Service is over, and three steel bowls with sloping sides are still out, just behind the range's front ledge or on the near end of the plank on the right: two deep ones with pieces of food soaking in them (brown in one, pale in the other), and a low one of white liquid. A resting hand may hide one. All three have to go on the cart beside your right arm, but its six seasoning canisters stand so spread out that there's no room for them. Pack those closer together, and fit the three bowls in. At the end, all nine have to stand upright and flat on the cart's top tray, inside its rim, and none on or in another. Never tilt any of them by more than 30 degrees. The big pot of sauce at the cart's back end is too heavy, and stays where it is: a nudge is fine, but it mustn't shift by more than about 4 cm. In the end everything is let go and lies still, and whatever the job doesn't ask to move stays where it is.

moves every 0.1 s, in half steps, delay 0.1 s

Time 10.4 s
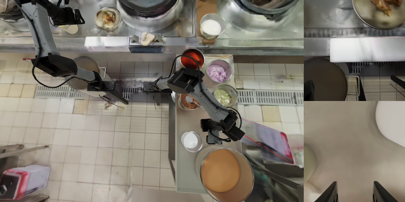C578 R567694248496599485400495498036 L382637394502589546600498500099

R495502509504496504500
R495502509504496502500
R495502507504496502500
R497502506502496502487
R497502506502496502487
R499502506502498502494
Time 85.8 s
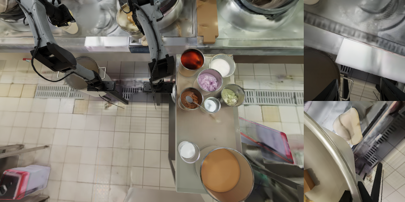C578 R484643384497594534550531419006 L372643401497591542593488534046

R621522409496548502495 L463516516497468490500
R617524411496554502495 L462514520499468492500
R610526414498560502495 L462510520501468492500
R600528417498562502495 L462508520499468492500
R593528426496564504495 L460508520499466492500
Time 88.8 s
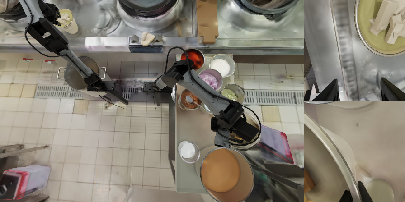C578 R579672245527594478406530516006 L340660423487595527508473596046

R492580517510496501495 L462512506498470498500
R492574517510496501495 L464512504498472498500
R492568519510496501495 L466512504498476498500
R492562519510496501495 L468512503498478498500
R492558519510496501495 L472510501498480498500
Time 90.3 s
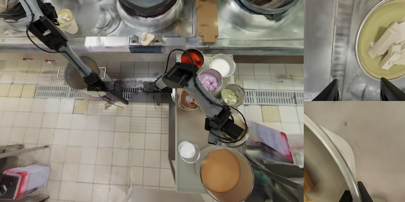C578 R578690246526594480406529516006 L333663427484596524484474595046

R499510508 L492506497
R500504504 L496506498
L498504500
hold
hold
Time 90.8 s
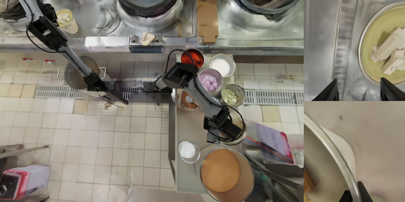C578 R578692248526595483406529516006 L332664426483596522483475595046

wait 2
R500514500502500504496 L498516502
R500526500503500508495 L496534504
R500524500503500506523 L493562511
R500514498501500506523 L493572515
R496514500501502506516 L492574515
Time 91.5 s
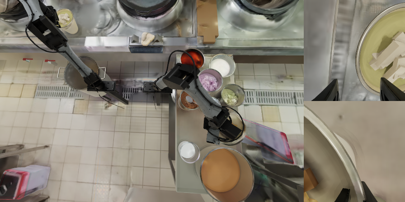C578 R579693247527595484406529516020 L330670429482595524483473595046

R492516501501502508500 L493582513
R486498503501502510500 L497576508493500495500
R481480508501502510500 L499564506496500496500
R477442510501502508500 L499550506
R477406508 L500542504
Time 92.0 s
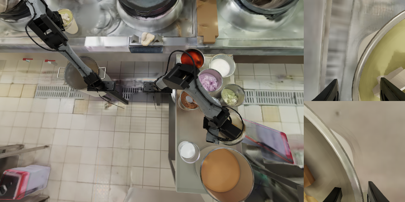C578 R577693249524596487405526517028 L327682433482595524483473595046

R480394504492500499500 L500528504
R486400499489500495500 L500518504
R488436497492500499500 L500510504498502498488
R488468497 L500500504500500498488
R490484497 L500492504500500500494
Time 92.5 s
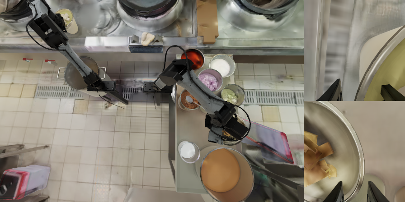C578 R575678251525596486405527516028 L327687434483596522482475595037

R490488497 L500492504
R490486497 L502496502
R490486497
R492488497 L502498502500502500487
R494490497 L502498502500502500487
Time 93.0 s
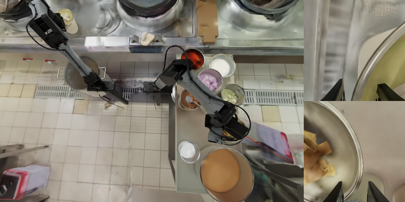C578 R575678251524596486405527516028 L327686434483596522482475595031

R494492497 L502498502500502500494
R498494496
R498496498
hold
L502500502500500500479
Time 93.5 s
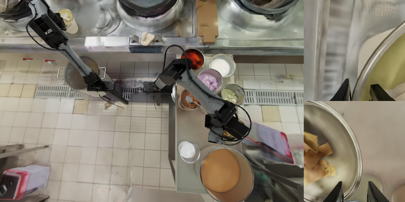C578 R574677250524596484405526516028 L327686434483596522482475595022

L502500502500500500479
L502500502500500500495
L502502500500500500495
L500502500500500500495
L502490500
L502478500
L500460502
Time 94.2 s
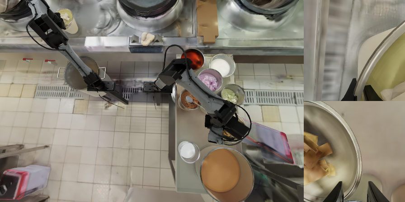C578 R574676250524596484405526516028 L327686434483596522482475595007

L498444504
L497450508506500503495
L493458515511502505495
L494460517513502505495
L493460515513502505495
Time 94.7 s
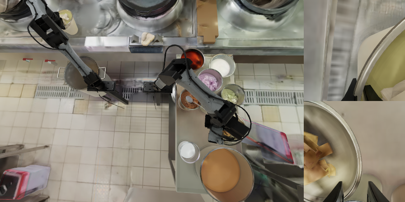C578 R574676250524596484405526516028 L327684432485597517482480596007

L495460515513500505495
L495462515513500505495
L495464513511500505495
L499470508508500503495
L499474506508500503495
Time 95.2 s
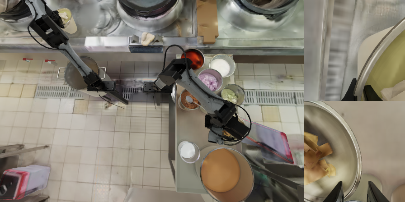C578 R574676250524596484405526516028 L327682433484597519482478596007

L500480504
L502482502
L502484500
L502484500
L504486498
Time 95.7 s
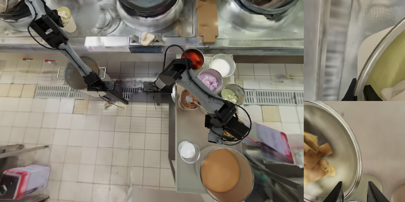C578 R574676250524596484405526516028 L326680434483596521482476595007

L504494496
L504502498
L504510498
L502512498
L502510498
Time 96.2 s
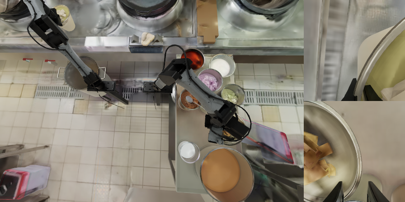C578 R574676250524596484405526516028 L326678434482596522482475595007

L502506500
L502506500
hold
hold
hold
R489490511500494500517 L515494494498504498495
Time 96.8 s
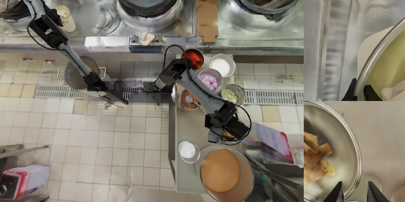C578 R574676250524596484405526516028 L326679434483596522482475595007

R478478522500486500517 L529484487498506500495
R459456547498472498508 L558466474500510500495
R445444568498458500500 L583444465502516502495
R437436593498444500500 L606424461504522504495
R443434607498434498500 L618418457504526504495
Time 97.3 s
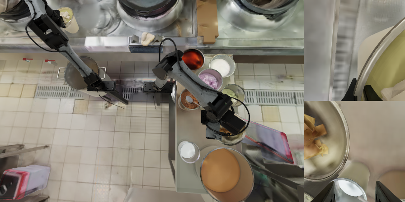C578 R566667258525596486404526504044 L336675428485597520486477596007

R452442620498428498500 L624428451502528502495
R465446628498424498500 L627442445500530500495
R480456639498420500500 L625454443498532498495
R491458642498420498500 L621460441496534498495
R499458643498420496500 L621464443496538498495
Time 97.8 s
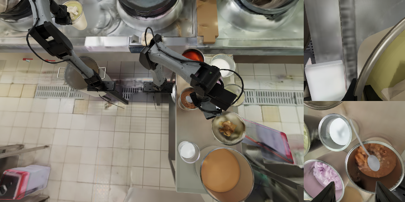C578 R555652285529596497411525462044 L362660417488596527505474596007

R503456644495422494500 L623468441496540500495
R501460647495424492500 L627474441496546500495
R495468647497426492500 L628478440496548500495
R485478644499428494500 L630484440494552501495
R477486643500430496500 L630490440494556501495
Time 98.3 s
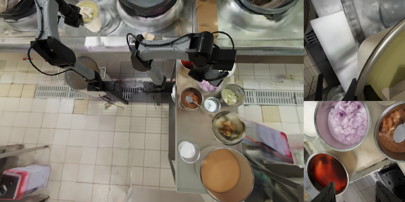C578 R553645319529595511446526420044 L388651404496595530534473590007

R460492641498432496500 L633498442494560501495
R448498638498434496500 L631504444494560501495
R431502626498436498500 L633510444492562503495
R424508619496438500500 L633512444492562503495
R411514606496440500500 L633514446492562505495
